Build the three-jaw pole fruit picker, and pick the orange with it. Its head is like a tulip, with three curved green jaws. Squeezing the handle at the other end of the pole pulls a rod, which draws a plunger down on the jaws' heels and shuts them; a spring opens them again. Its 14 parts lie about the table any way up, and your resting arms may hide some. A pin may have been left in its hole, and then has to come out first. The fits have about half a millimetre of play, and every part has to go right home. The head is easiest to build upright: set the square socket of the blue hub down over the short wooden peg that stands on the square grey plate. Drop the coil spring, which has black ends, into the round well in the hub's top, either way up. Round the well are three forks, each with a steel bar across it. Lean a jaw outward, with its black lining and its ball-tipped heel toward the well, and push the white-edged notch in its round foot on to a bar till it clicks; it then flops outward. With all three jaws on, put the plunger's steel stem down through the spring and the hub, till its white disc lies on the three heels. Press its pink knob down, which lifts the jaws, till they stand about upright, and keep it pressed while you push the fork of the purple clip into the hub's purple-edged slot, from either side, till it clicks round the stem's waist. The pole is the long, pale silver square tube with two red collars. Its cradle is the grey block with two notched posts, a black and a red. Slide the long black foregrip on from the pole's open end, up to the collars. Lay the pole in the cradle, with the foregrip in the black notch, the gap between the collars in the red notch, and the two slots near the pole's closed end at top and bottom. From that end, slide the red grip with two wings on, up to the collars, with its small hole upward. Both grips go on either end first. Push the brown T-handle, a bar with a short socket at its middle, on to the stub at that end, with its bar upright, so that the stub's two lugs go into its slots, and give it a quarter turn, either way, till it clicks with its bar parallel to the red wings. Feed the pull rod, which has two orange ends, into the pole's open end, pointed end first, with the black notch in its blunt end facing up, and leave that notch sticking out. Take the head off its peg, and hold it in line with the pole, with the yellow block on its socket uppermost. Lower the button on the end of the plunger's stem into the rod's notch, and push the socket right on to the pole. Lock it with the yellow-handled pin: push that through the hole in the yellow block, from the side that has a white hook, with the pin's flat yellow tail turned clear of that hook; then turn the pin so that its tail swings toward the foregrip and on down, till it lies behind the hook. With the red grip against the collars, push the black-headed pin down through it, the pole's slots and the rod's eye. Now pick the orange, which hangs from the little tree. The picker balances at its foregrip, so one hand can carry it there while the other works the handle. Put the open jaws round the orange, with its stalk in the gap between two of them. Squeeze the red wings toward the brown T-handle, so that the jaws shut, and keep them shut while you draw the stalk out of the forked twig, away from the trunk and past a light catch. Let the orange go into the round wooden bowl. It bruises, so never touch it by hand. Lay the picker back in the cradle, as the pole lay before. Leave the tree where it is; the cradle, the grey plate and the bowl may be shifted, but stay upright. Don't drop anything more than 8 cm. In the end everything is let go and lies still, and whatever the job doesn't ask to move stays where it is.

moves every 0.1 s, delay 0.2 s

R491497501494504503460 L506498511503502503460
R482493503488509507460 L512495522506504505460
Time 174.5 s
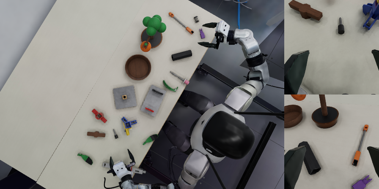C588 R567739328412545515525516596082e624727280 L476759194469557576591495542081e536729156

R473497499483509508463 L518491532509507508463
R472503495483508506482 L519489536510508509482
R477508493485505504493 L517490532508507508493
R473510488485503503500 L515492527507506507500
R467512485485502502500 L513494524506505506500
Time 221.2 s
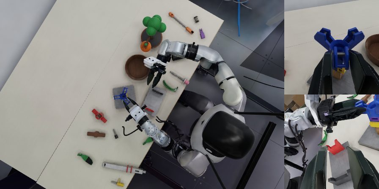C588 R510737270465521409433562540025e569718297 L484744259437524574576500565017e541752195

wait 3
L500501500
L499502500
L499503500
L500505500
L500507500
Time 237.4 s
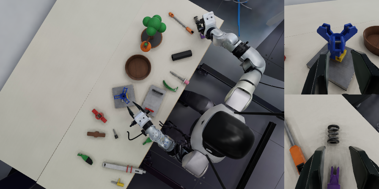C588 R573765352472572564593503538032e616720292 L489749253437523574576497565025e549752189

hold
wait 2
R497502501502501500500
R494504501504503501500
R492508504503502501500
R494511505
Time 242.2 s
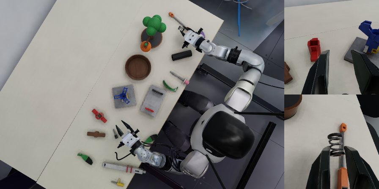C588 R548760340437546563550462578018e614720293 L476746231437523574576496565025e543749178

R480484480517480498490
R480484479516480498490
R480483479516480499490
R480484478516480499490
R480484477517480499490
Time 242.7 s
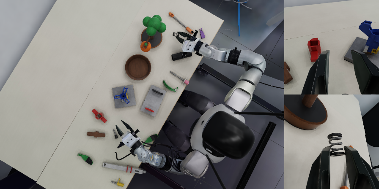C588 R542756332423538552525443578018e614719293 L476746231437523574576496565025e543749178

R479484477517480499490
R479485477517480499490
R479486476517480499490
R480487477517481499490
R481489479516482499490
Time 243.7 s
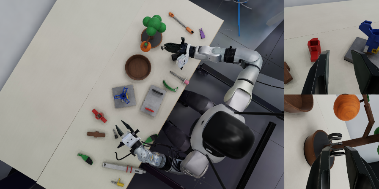C588 R527750316407528522486415551018e610718296 L476746231437523574576496565025e543749178

R492490494508493501490
R491491494507494501490
R492493493506494501490
R492493493506494501490
R494494495505495501490
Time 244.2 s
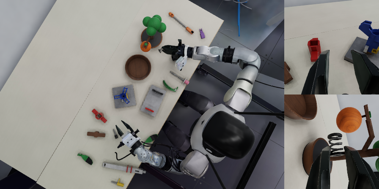C588 R525749313405528516481412544018e609719296 L476746231437523574576496565025e543749178

R496494496503497501490
R497495498502498501490
R497494498
R497493498501498502490
R498493498
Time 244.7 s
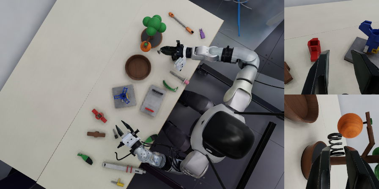C588 R523749312405529514479411540018e608719296 L476746231437523574576496565025e543749178

R498494499
R499495501
R499497501
hold
R492497494507495500490
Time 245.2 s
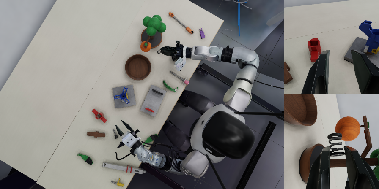C588 R523747311405527512479410539018e607719297 L476746231437523574576496565025e543749178

R485496487512489499490
R481498481516485497490
R482503479516485495490
R483504479516485495490
R483504480516485495490
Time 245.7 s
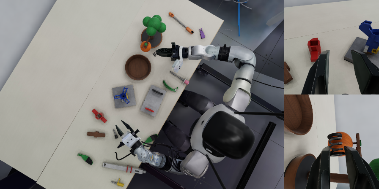C588 R517744307403526504476405522018e604719298 L476746231437523574576496565025e543749178

R483504480517485495490
R483504480517485495490
R483505480517486495490
R483505481517486496490
R483504481517486496490
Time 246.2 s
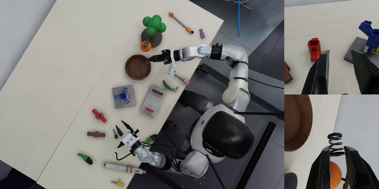C588 R508743299406531489470405490018e595719300 L476746231437523574576496565025e543749178

R484503481518486496490
R484503481518486495490
R484502480518486495490
R483502481518487496490
R483501481519487497490
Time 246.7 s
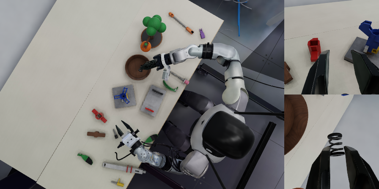C588 R500742290411539478472413459018e585718301 L476746231437523574576496565025e543749178

R483500481519488496490
R483499481519488496490
R483499480519488497490
R484499481520488497490
R484499481520489497490
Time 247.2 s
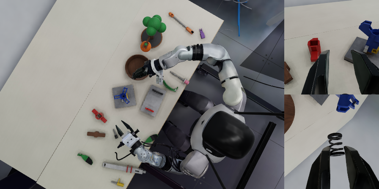C588 R492740281417549473481430431018e573714299 L476746231437523574576496565025e543749178

R484499480520489497490
R485501479520489496490
R486501480520489496490
R487503481521489496490
R488504482520490497490
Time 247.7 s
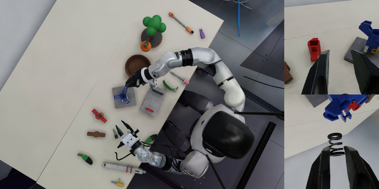C588 R485738271424560474494454411018e561708295 L476746231437523574576496565025e543749178

R493504490514494498490
R494503491513495498490
R494502490513494498490
R493501488514494498490
R495501496509497499490
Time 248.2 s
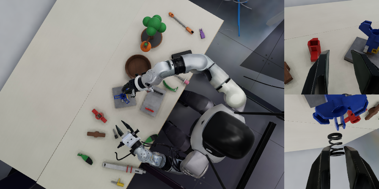C588 R481739264430568479505475403018e553703288 L476746231437523574576496565025e543749178

R496504498506498499490
R497506498505498500490
R497506497506498500490
R496505497505499501490
R496506496505499500490
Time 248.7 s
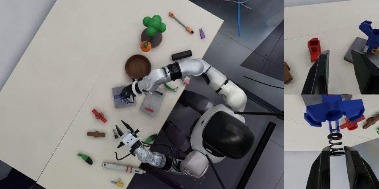C588 R479741261433572482511486402018e549701284 L476746231437523574576496565025e543749178

R496504498505499501490
R497503500504499500490
R497499501
R498499500
R498498500
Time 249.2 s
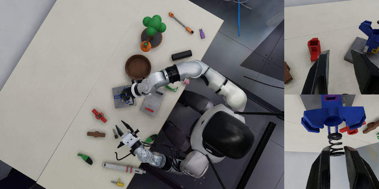C588 R479743260434573484513490401018e548702282 L476746231437523574576496565025e543749178

R498498500
R499498501
hold
hold
hold
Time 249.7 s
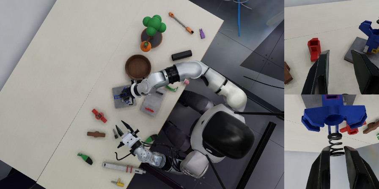C588 R478743260434573485513491401018e548702282 L476746231437523574576496565025e543749178

R500503500
R501506500
R501508500
R502508499
R502506500
R502506499
R502508499
R501510500
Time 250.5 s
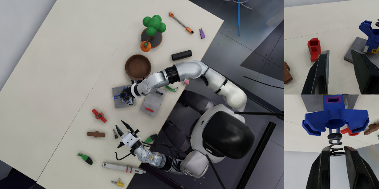C588 R478745260433573485513491401018e548703282 L476746231437523574576496565025e543749178

R501508499
R501508498
R501509498
R501508499
R501505499
